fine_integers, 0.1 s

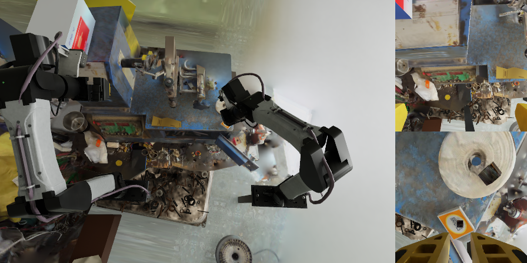R 300 -109 332, 24 14 -96, 45 -89 -2, 16. L 272 347 573, 48 -3 -88, -2 -100 2, 94. Camera -39 12 1132, 32 1 -95, 4 -100 1
29967,-10896,33245,-29498,-6918,-4137,1607,27175,34701,57344,30215,-244,7653,9400

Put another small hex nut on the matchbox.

36736,-11117,36660,-28224,-6448,-4296,2084,27182,34704,57360,30214,-254,7665,9400
